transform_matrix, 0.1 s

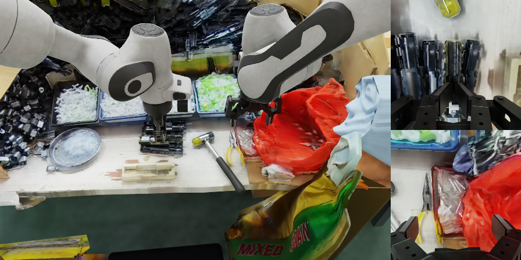R 495 -205 85, 0 -1 -100, 0 -100 1, 85. L 510 42 48, -1 1 -100, -100 8 1, 12. Camera -124 -13 727, 69 -4 -72, -8 -100 -2
right matrix: 1.000 0.000 0.001 0.495 0.000 -1.000 -0.009 -0.205 0.001 0.009 -1.000 0.085; gripper: 0.085
left matrix: -0.076 -0.997 -0.005 0.510 -0.997 0.076 0.005 0.042 -0.005 0.005 -1.000 0.048; gripper: 0.012

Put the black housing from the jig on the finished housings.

left matrix: -0.102 -0.995 -0.008 0.515 -0.995 0.102 0.001 0.040 0.000 0.008 -1.000 0.048; gripper: 0.013
